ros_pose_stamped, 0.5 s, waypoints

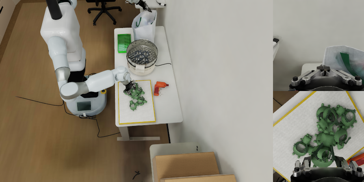R 490 -395 182, 24 -2 -97, 63 77 14, 58. L 730 433 301, 73 1 -68, -1 -100 -3, 3. Camera 469 -1011 1415, 4 45 -89, 100 -8 0
right_pose: {position: {x: 0.4898, y: -0.3954, z: 0.1824}, orientation: {x: 0.340, y: 0.933, z: 0.034, w: 0.116}}
right_gripper: {position: 0.0583}
left_pose: {position: {x: 0.7301, y: 0.4335, z: 0.3006}, orientation: {x: -0.918, y: 0.014, z: -0.397, w: 0.013}}
left_gripper: {position: 0.0029}

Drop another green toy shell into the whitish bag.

right_pose: {position: {x: 0.5221, y: -0.1982, z: 0.2579}, orientation: {x: 0.437, y: 0.878, z: 0.194, w: 0.016}}
right_gripper: {position: 0.0168}
left_pose: {position: {x: 0.7301, y: 0.4334, z: 0.3008}, orientation: {x: -0.918, y: 0.014, z: -0.397, w: 0.013}}
left_gripper: {position: 0.0000}
